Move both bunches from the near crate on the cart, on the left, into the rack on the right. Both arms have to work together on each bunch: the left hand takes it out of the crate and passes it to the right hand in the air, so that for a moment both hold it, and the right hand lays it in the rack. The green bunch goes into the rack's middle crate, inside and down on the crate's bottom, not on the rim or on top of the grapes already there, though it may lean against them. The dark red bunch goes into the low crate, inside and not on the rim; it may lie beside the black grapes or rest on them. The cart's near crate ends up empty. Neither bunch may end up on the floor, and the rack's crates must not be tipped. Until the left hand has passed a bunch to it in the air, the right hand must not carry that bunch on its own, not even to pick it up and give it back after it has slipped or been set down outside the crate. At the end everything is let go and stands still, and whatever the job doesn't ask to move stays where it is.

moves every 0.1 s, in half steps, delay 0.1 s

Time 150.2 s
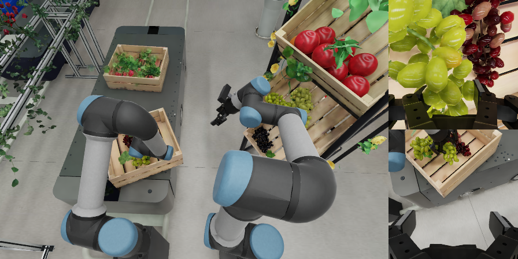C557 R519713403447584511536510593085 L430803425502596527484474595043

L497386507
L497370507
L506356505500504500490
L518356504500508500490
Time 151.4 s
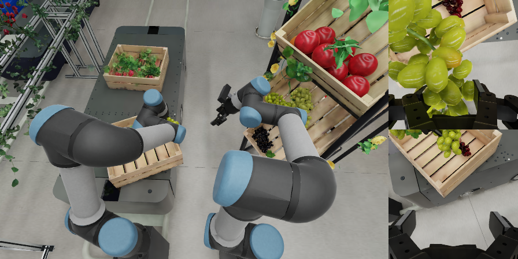C557 R519713403447584511536510593085 L462746421509596525510474596042

L635438477500532500490
L634438479500532500490
L620444482500528500490
L606450484501524498490
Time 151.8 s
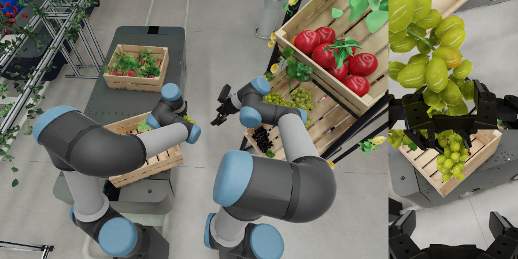C557 R519713403447584511536510593085 L485735417513596523529474592042

L577464489501518498490
L559472491500514500490
L530486496500508500490
L514492498
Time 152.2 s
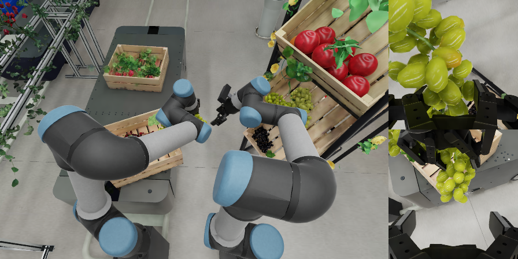C557 R519713403447584511536510593085 L498729415516596521538474589042

hold
hold
hold
hold
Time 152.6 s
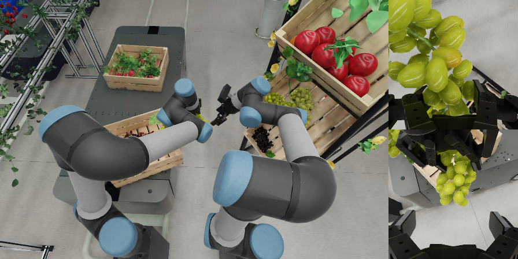C557 R519713403447584511536510593085 L499728415517596521539474588042

R495506502
R489514504499498502500
R475532506497496503500
R465546509496496505500
R458558512496496505500
R456562511
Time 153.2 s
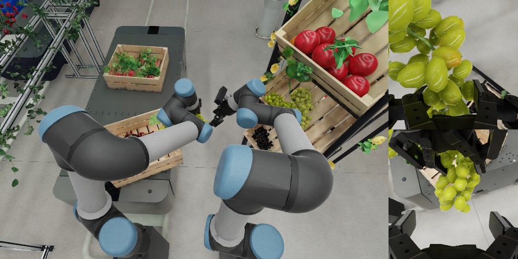C557 R515719405446583509534512593085 L499728415517596521539474588042

R462556507
R465548504
R474536504
R477532503
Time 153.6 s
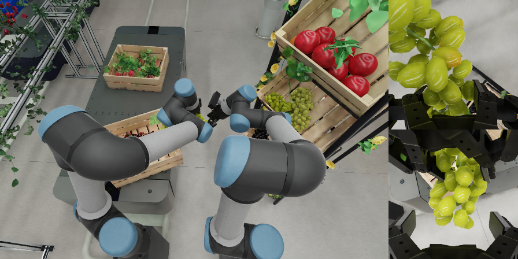C557 R508729406445583508533513594085 L499728415517596521539474588042

R482526501
R484524502
R489514500
R496506500
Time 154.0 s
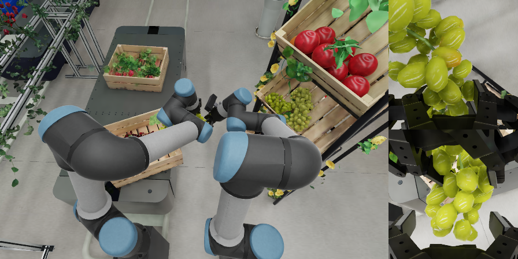C557 R505733407445583508533513594085 L499728415517596521539474588042

hold
hold
hold
R498500499499500502460
R500500500500500500460
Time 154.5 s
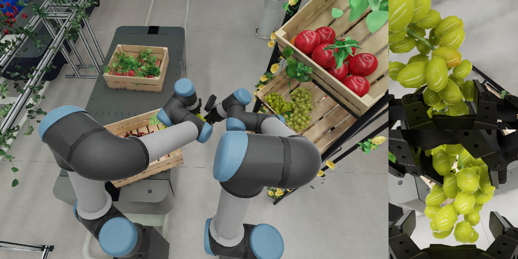C557 R505733406445583508533513594084 L499728415517596521539474588042

R500500500500500500460
R502500501500500500475
R500502500500500500489
R500500500500500500490
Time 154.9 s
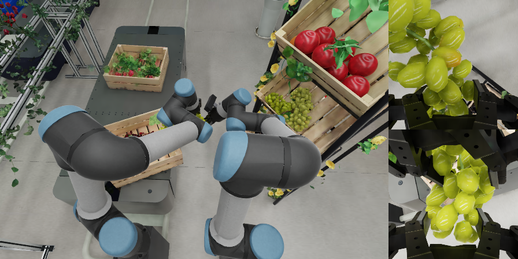C557 R505733406445583508533513594051 L499729415517596521539474588042

R500500500500500500490
R501500498500500500490
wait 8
L502500501500500500540
L502500501500500500540
L502500501500500500540
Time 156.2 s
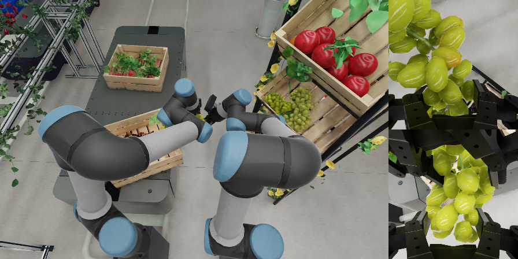C557 R505733406444583508533513594051 L499728415517596521539474588045

L500500500500500500537
L498502499500500500525
L498502499499500502513
hold
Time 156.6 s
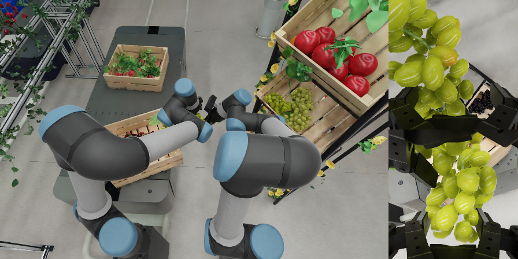C557 R505734406444583508533513594051 L500728415517596522539473588085

L498502499
L496504498
L496504498
L496504498
L498504499
L498504499
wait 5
L497488497
L494474493
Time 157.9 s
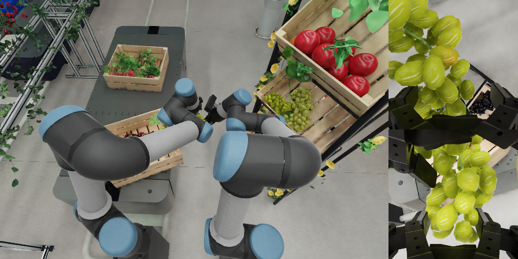C557 R505734406444583508533513594051 L500728415516596521540474588085

L492450488
L490434487
R508496497500508500490 L487404481
R518492495501516498490 L484382477
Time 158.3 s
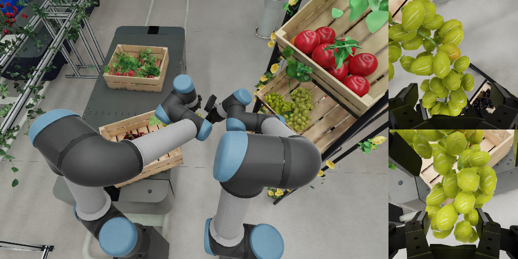C557 R505733406445583508533513593051 L497719412516597521540475588085

R534488489500532496490 L477360474503498499500
R545486487501540494490 L469354475503496497500
R558480482501554494490 L432386500502482495500
R568478480501562492490 L397422524501468492500
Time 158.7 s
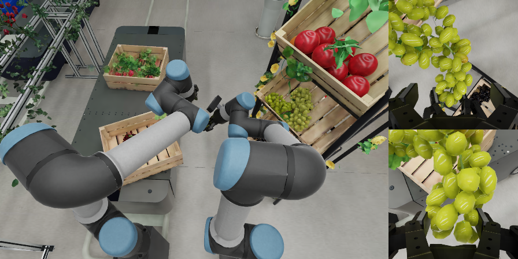C557 R512730404451584521554511583051 L491696408516596522537474589085

R574476476500568491490 L369472549500456491500
R574476476500568491490 L364492553502454490500
R574476476500568491490 L365518558502454490500
R574476476500568491490 L367532557502454490500
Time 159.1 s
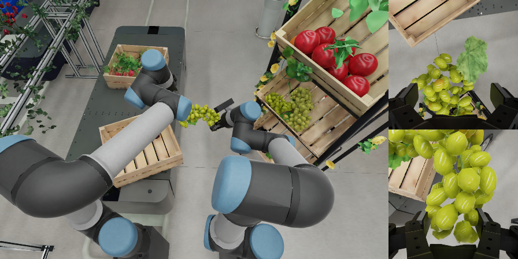C557 R525725401469587539584506554051 L467694417514595527509472596085

R575476474500568491490 L378560553500458491500
R575476474501568492490 L388580549499460493500
R576476473502568490490 L405604541501468494500
R575476474502568490490 L416616535501472494500
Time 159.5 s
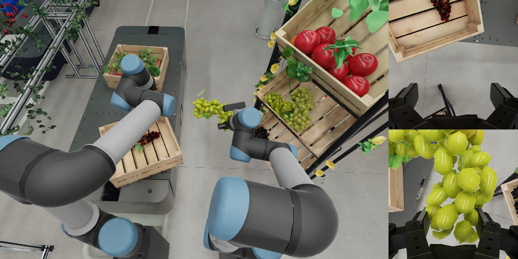C557 R537721397490587548598501519051 L449705425512595529486472595085

R573476474500568491490 L432630529500478496500
R573478474500568491490 L440634526500478496500
R574478472500568491490 L446638522499480497500
R576476473502568490490 L446638522500482496500
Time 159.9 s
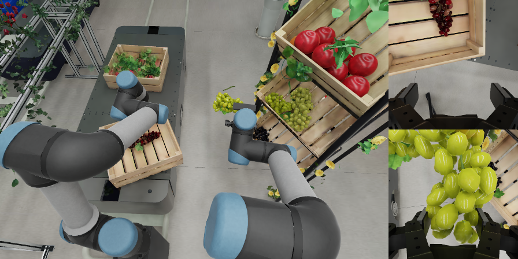C557 R552715392520587546596494471051 L435731431510594531470473591085

R581476475504568491490 L446638522499482497500
R585476477505566489490 L446638522502482496500
R597480480508566488490 L447640520502482496500
R604484483508566486490 L449640521500482496500
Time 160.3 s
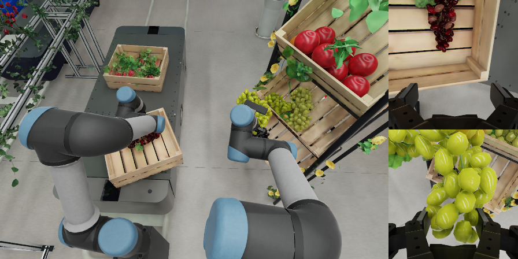C557 R565711388540584538578490439051 L427753434508594532461473588085

R622490487511566485490 L457640518499484497500
R630492488514564484490 L464638517499488497500
R639496492517560481490 L478622510501494498500
R638498496518556480490 L488606508
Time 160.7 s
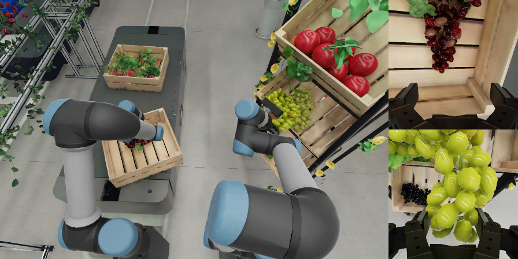C557 R587708386561576523547490412051 L420778437507594532453475585085

R622500498514546482490 L496570505
R605502496513540486490 L498550504
R571502497509528491490 L498520504
R554504498508520493490 L500508504
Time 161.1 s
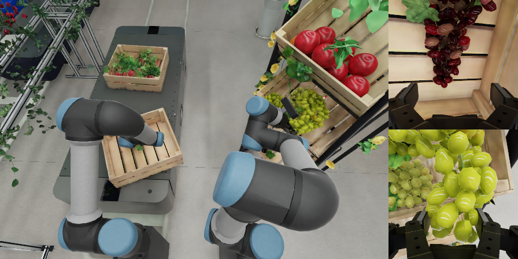C557 R608707385573567511519495402051 L419791437507594532453475584085

R525504498502510496490 L500496504
R513504499 L500498504
R503504499 L500498504
R503504499 L500496504
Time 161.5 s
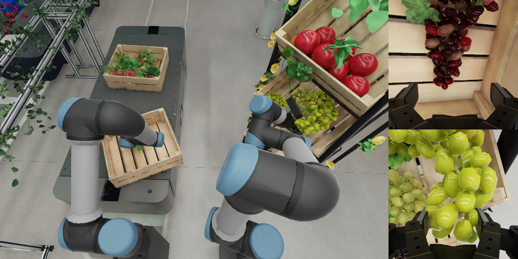C557 R612707385575565508513497401051 L419792437507594532452475584085

R501506498 L500496504
R501506498 L500496504
R501506498 L500496504
R501506498 L498496504
R501506498 L499498502
R501504498
R501504498
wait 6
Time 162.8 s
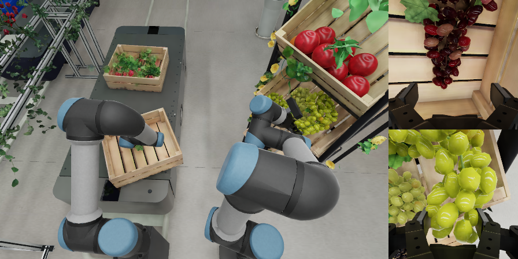C557 R613708385575565507513497401051 L419792437507594533452475584085

R510506502
R520510505
R543522511
R556528516498500499490
R577540524496500498490
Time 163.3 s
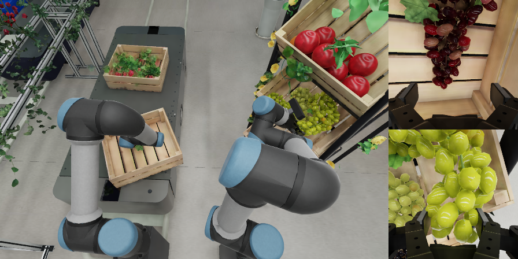C557 R617711386576565507512496401051 L419792437507594533452475584085

R587546526496500500490
R581546525496500498490
R568540524
R547534521502498496490
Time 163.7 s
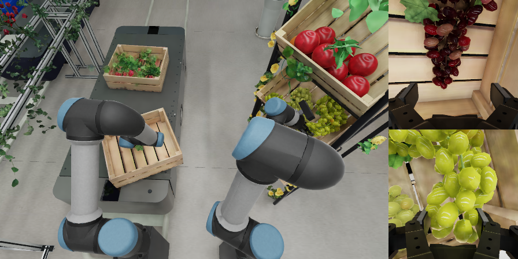C557 R632719390576565505512494401051 L419792437507594533452475584085

R540530518502498496490
R528524515502498495490
R525522513
R522520510
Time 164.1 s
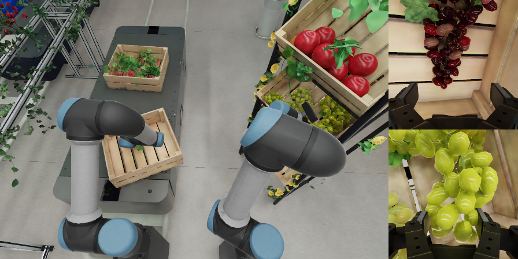C557 R639724393578562506512495401051 L419792437507594533452475584085

R520520509501500498490
R512512508
R506506505
hold
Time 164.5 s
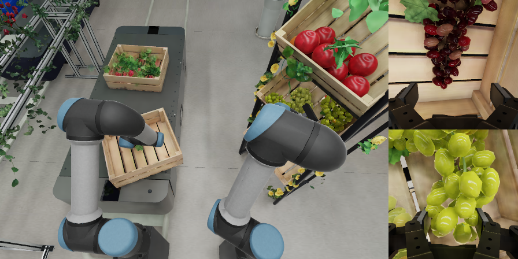C557 R641727394579562506512495401051 L419792437507594533452475584085

hold
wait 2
R501500503500500500534
R499500502500500500534
R499500502500500500534
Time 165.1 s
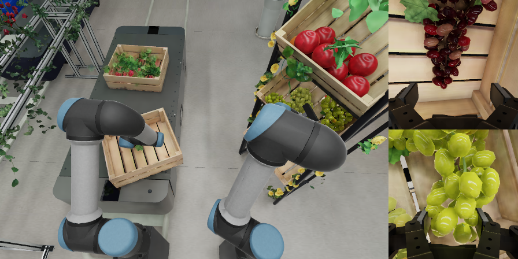C557 R642727394579562506512495401063 L419792437507594533452474584085

R500500500500500500522
R500500500500500500509
hold
hold
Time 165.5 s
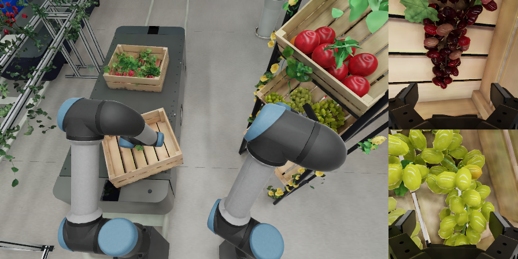C557 R642727394579562506512495401085 L419792437507594533452474584085

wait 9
R493494497 L500510500
R485486493499500502500 L500522500
R478478490 L500550500
R478474490498500504500 L500572500
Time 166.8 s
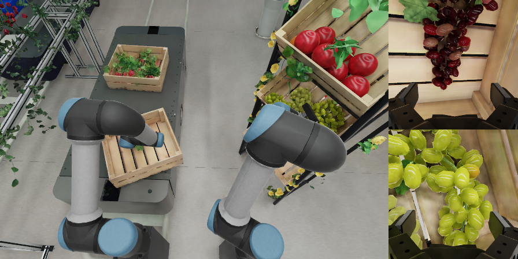C557 R640726394578562506512494401085 L419794438508594533452474584085

R474472490 L502594501
R470470489498500504500 L502604501499502502500
R456462485498500504500 L504594506
R447456481498500505500 L504580511
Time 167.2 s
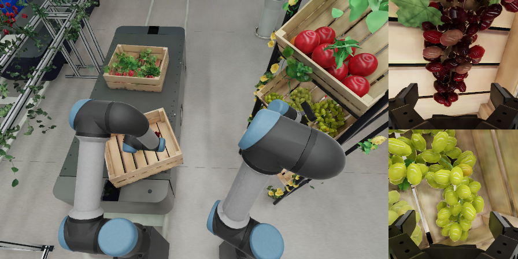C557 R634721391576564505512493401085 L419811439507594534453474584085

R422446474 L506560511
R404440470498500504500 L505554509
R381446473498490505500 L506544507
R374454478493480510500 L506542507
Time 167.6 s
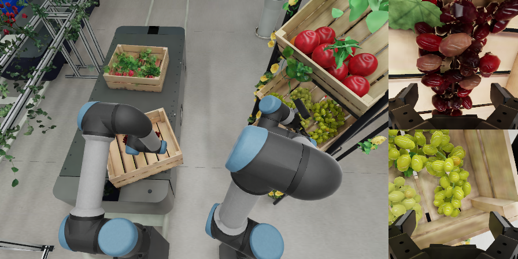C557 R621713387575566505513492401085 L419818441507594534453473584085

R363476487487462514500 L506538507
R362488495483454519500 L505536504
R360500499482448520500 L504526502
R364500500482450520500 L503518497
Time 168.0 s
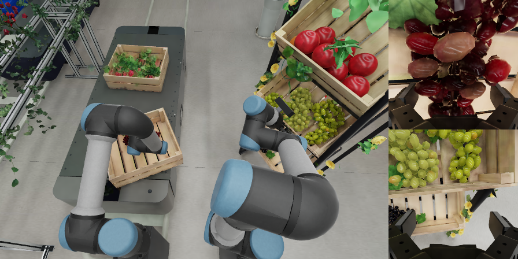C557 R593709385564575517540486409085 L420824443507594534453473584085

R382500500484456517500 L502510495
R399500501486462516500 L502510495
R430498499491472511500 L502510495
R447496500494480508500 L502510495
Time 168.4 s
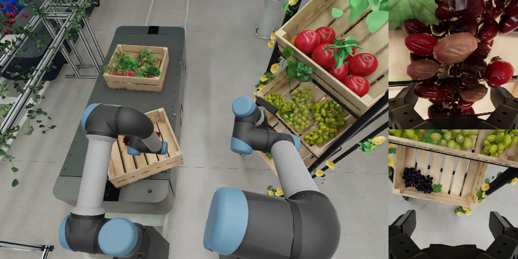C557 R576709385552582523561483422085 L420824443507594534453473584085

R476496500498490504500 L503510493
R488496501 L502510495
R500496500 L502508495
R500496500 L501504498
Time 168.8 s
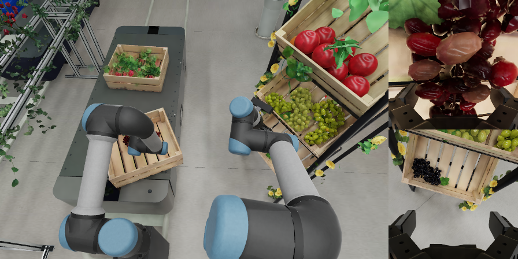C557 R571709385548584525566484427085 L420825443507594533453474584085

L501504498
L499504497
L499504497
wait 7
L500500500500500500460
L500500500500500500460
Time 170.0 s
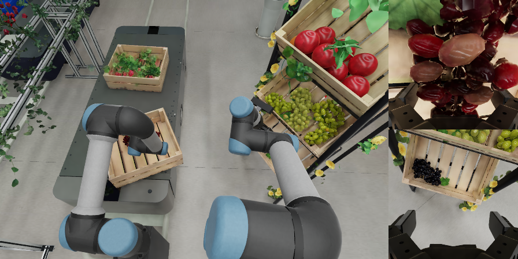C557 R571709385548584525566484427085 L420825443507594533453474585085

L500500500500500500460
L500500500500500500460
L500500500498500499460
L501500498498500499460
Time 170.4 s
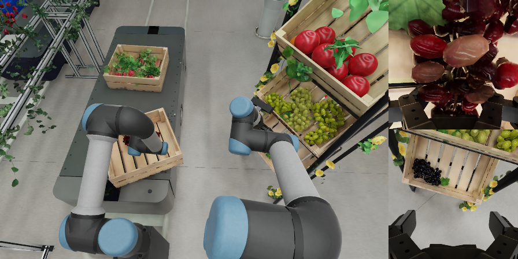C557 R571709385548584525566484427085 L420825443507594533453474585055

L500500500500500500460
L500498500501500498460
hold
hold
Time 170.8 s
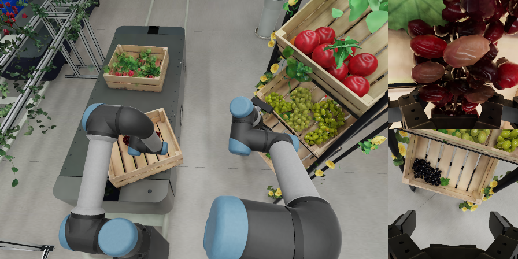C557 R571709385548584525566484427085 L420825443508594533453474585055

hold
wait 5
R491504505498492499500 L501486498
R483508510497482501500 L501472498
R468518517497468501500 L503440497
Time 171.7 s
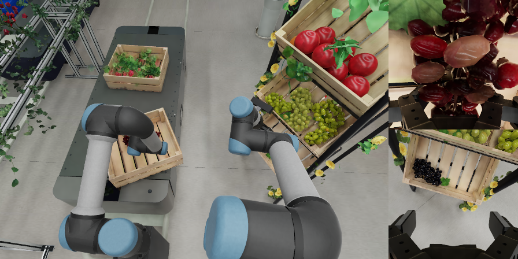C557 R570709386548584526568484429085 L420824442508594532453475585055

R460524517497458503500 L503420499
R446532522495446502500 L505388498
R440536526494440504500 L505372498
R435540528495434502500 L508354497
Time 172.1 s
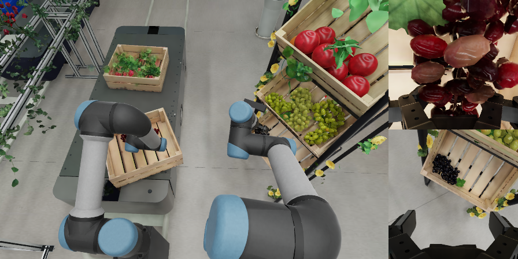C557 R563713390538585536585483450085 L420810441508594532453475585055

R435542528494434504500 L507352499
R433542527493432501500 L520354494502504501490
R435542528492434503500 L533358491502508501490
R434542525493434501500 L565376481502516501490
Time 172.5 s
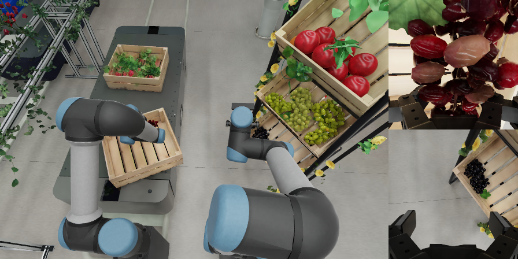C557 R551719395519587545598484490085 L423785439508594532454475585055

R434542525494434504500 L586392475502522501490
R434540525494434504500 L615426468502532501490
R435538528494434504500 L627448467502536501490
R435538528494434504500 L637474463503538499490
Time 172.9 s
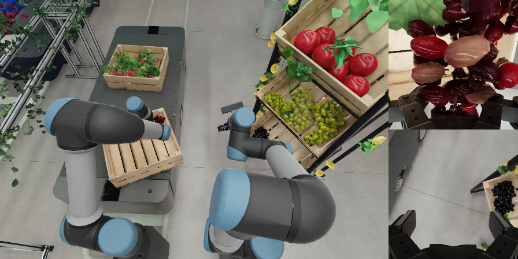C557 R539726400498589546594486531085 L438768434513594530468475591055

R435538528495432502500 L637484463503538499490
R436538526494432504500 L638490461503538499490
R436538526495434502500 L639490464502538501490
R436540526494434504500 L639488464502538501490
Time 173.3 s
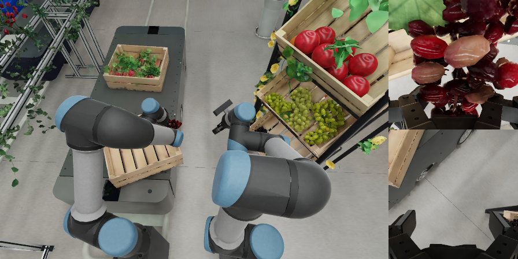C557 R528732405478590538573489568085 L463766427520594527490475596055

R434540525495434502500 L636488465500538500490
R442536522493440501500 L620488468501534498490
R448530518495448502500 L604490474501528498490
R461524513495462502500 L575490483503520499490
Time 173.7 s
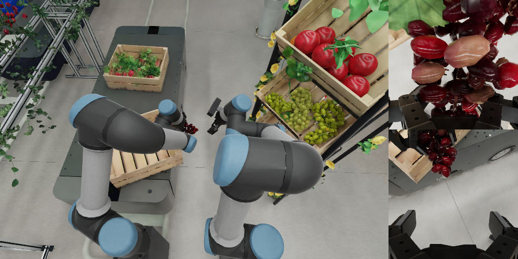C557 R517738410465591523542493591085 L486765420525595521512476596055

R467520509497470503500 L560490489503516499490
R481514503497484501500 L530494496503508499490
R491508500500492500500 L517494501
R496504498 L505496504
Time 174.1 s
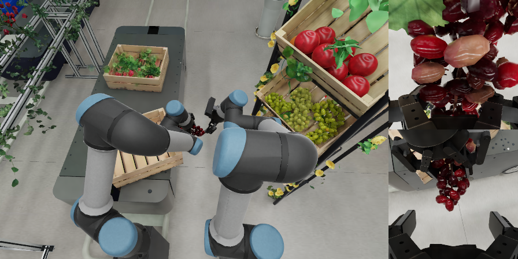C557 R513740411461591516526495596085 L494764418527594519520475595055

R498504499 L505496504
R497504497 L503496503
R499504497 L503498503
R497504497
R499504497 L503498503
R499504497
R499504497
R499504497
R499504497
R499504497
R494512499
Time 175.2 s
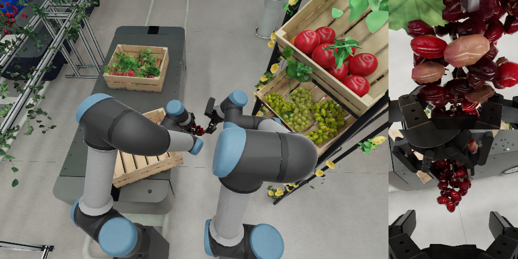C557 R513741411461591516526494596085 L495764418527594520520474595055

R490520502
R480542506498500504500
R474556508
R466570511
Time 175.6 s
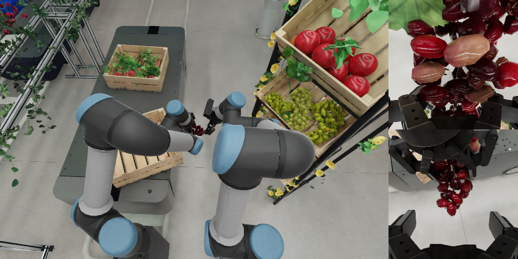C557 R510745412460590516526495597085 L495764418527594520520474595055

R466574513499500502500
R468566512
R474556510
R479540508
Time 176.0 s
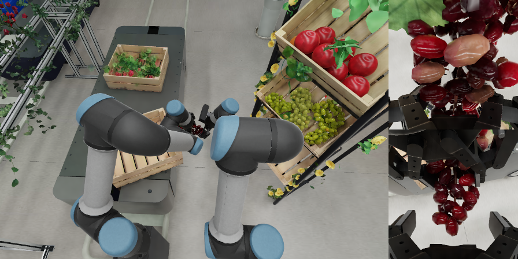C557 R505757414459590515526496597085 L495764418527594520520474595055

R483536508
R486528507
R489524506
R494514504
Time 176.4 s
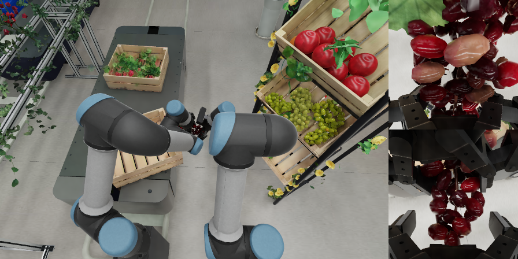C557 R502764415459590515526496597085 L495764418527594520520474595054

R497506503
hold
hold
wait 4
R499500502500500500460
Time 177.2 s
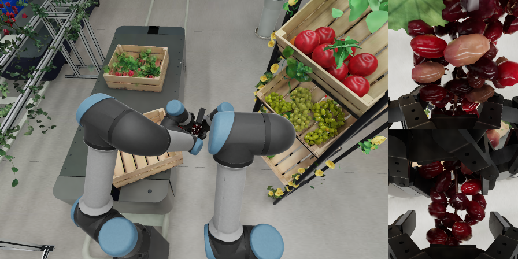C557 R501765415459590515526496597085 L495764418527594520520474595054

R500500500500500500460
R500500500500500500460
R500500500500500500474
R499500497499500502488
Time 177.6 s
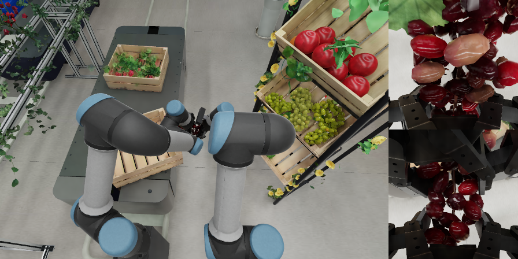C557 R501765416459590516526495596050 L495764418527594520520475595054

R500500496499500502492
R500502496499500502492
R499502497500500500492
R499502497
